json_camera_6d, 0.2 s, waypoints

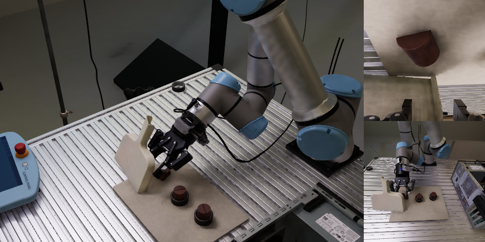R -79 125 1178, -67 73 -11, 60 45 -66, 46. Camera 891, 0 -79 -62
{"arm": {"position": [-0.079, 0.125, 1.178], "rotation": [0.435, 0.512, 0.741, 0.602, 0.447, -0.662], "gripper": 0.046}}

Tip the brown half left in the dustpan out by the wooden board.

{"arm": {"position": [-0.080, 0.125, 1.177], "rotation": [0.434, 0.514, 0.739, 0.601, 0.446, -0.663], "gripper": 0.046}}
